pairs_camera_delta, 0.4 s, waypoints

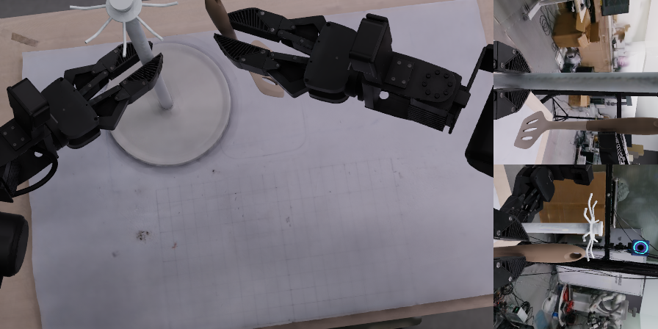R -19 -161 794, -91 -33 26, 37 -92 11, 20. L -129 -143 897, 73 -61 30, 66 74 -12, 19. Camera 1092, 0 -20 -98

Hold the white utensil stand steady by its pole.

R: position x=-6 y=-1 z=-4 rotation rx=+0.2 ry=-0.2 rz=-0.1 grip=-20 | L: position x=+0 y=+0 z=+0 rotation rx=+0.1 ry=+0.2 rz=+0.1 grip=-19
